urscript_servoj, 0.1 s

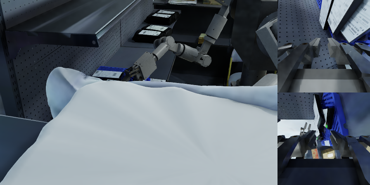R joints 121 -102 -93 -89 27 55 64, 620 69 113, 59 72 -38, -25 -29 -92, 39. L joints 35 36 -17 -67 16 -24 2, 818 305 138, 55 -73 -41, -24 34 -91, 20. Torso joints 134. Base. Camera 486 1218 712, 5 -88 -47, -100 -6 0
servoj([2.1099, -1.7818, -1.6312, -1.5595, 0.4630, 0.9594, 1.1215]) # right
rq_move(122) # right
servoj([0.6090, 0.6277, -0.2970, -1.1651, 0.2711, -0.4123, 0.0322]) # left
rq_move(187) # left
set_torso([0.134])
set_base([0.000, 0.000, 0.0000])

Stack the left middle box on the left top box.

servoj([2.1958, -1.8497, -1.6899, -1.4109, 0.3675, 0.8834, 1.1993]) # right
rq_move(113) # right
rq_move(185) # left
set_base([0.000, 0.000, 0.0004])
